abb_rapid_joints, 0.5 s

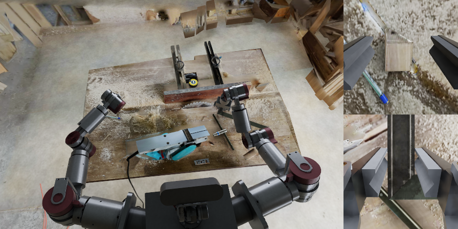R joints 157 -84 -88 -59 -9 108 35, 570 -321 56, 33 -18 -93, -47 -88 0, 30. L joints 12 73 -21 -45 -48 78 -83, 672 385 73, 43 18 -88, 60 -79 13, 61. Camera -88 44 1210, 49 -3 -87, -10 -99 -2
T_ROB_R: MoveAbsJ [156.7,-83.8,-88.4,-59.0,-8.7,107.7,34.6], vmax, fine, tool0;
T_ROB_R: g_MoveTo 29.7;
T_ROB_L: MoveAbsJ [12.1,72.5,-20.5,-45.1,-48.2,78.4,-82.6], vmax, fine, tool0;
T_ROB_L: g_MoveTo 61.4;

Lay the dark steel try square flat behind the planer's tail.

T_ROB_R: MoveAbsJ [157.4,-83.2,-86.8,-62.0,-4.6,110.5,31.5], vmax, fine, tool0;
T_ROB_R: g_MoveTo 0.0;
T_ROB_L: g_MoveTo 62.0;
